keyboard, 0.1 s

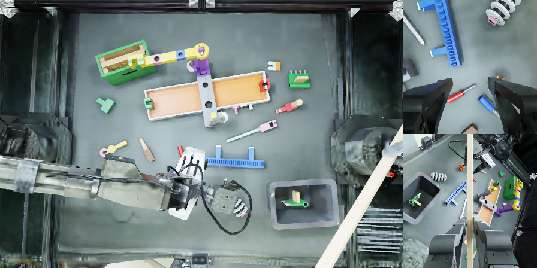R 292 378 -5, -69 72 -1, -49 -46 73, 8. L -12 618 -60, 29 96 2, -27 10 -96, 46. Camera 717, 0 100 7, 100 0 0

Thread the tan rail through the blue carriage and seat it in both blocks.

R> x8 L> d8 f2 w5 k3 q2 l2 z2
